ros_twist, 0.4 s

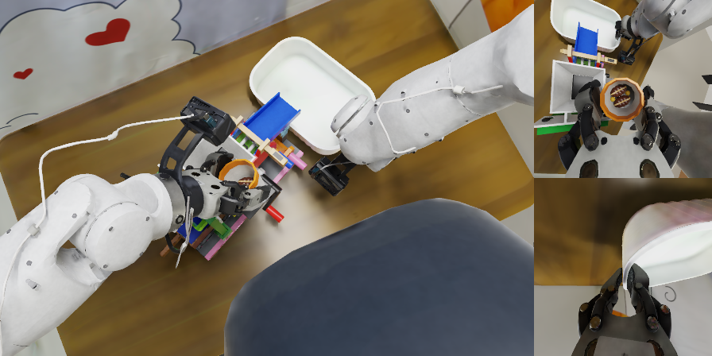R 382 -265 78, 23 -22 -95, 91 40 13, 7. L 333 -11 301, 4 -71 -70, -79 -46 42, 65. Camera 179 25 1030, 20 -9 -98, -42 -91 0

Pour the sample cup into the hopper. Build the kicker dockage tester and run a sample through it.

right_twist: {linear: {x: -0.001, y: 0.000, z: 0.000}, angular: {x: 0.00, y: 0.00, z: 0.00}}
right_gripper: {position: 0.000}
left_twist: {linear: {x: 0.004, y: 0.000, z: 0.000}, angular: {x: 0.01, y: 0.01, z: 0.01}}
left_gripper: {position: 0.025}
